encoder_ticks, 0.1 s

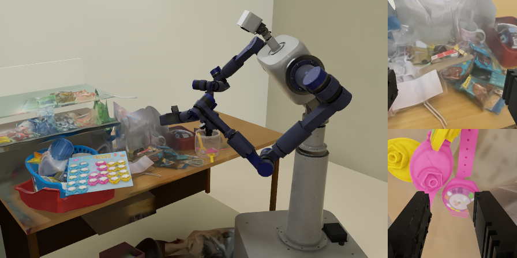R joints -18 49 39 -121 53 104 42, 318 -304 105, 0 1 -100, 31 -95 -1, 21. L joints 12 104 -75 -91 -46 80 38, 540 47 326, 29 -88 -38, -95 -31 -1, 52. Camera 623 1777 914, -10 -93 -34, -99 11 0
1848,2602,2496,671,2649,3231,2524,21,2179,3236,1196,1011,1522,2959,2476,52

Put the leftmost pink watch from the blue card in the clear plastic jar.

1910,2617,2529,645,2719,3314,2555,33,2179,3236,1196,1011,1522,2959,2476,52
